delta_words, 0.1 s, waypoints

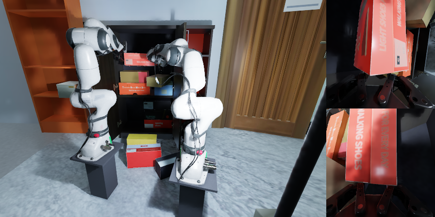R -75 41 1585, -37 29 88, -2 -95 31, 57. L -383 35 1547, 19 64 74, 8 74 -66, 57. Camera 921, 0 33 94, 100 -1 0

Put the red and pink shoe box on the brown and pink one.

R left 49 down 8 away 20 tipaway 1 ccw 4 close 1 L right 47 down 5 away 33 tipnear 1 cw 3 tipright 3 close 1
